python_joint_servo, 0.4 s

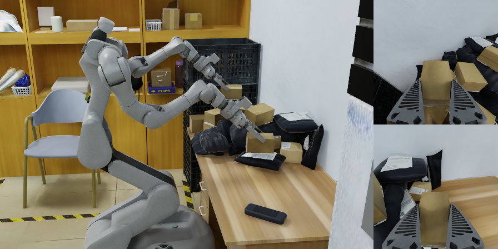R joints -51 19 -14 -94 19 -60 -50, 558 -68 155, 75 -16 -64, -21 -98 0, 85. L joints 50 53 -9 -96 -24 69 -38, 521 460 266, 72 -18 -67, -25 -97 -1, 85. Base. Camera -97 -1816 883, 15 93 -34, 99 -16 0
right.servo_j([-0.883, 0.327, -0.249, -1.636, 0.340, -1.041, -0.871])
right.gripper.move(0.085)
left.servo_j([0.864, 0.927, -0.149, -1.677, -0.424, 1.209, -0.667])
left.gripper.move(0.085)
base.move(0.000, 0.000, 0.000)

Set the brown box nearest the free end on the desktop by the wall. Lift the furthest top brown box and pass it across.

right.servo_j([-0.878, 0.305, -0.258, -1.637, 0.390, -1.043, -0.901])
right.gripper.move(0.046)
left.servo_j([0.869, 0.949, -0.146, -1.678, -0.472, 1.206, -0.642])
left.gripper.move(0.044)
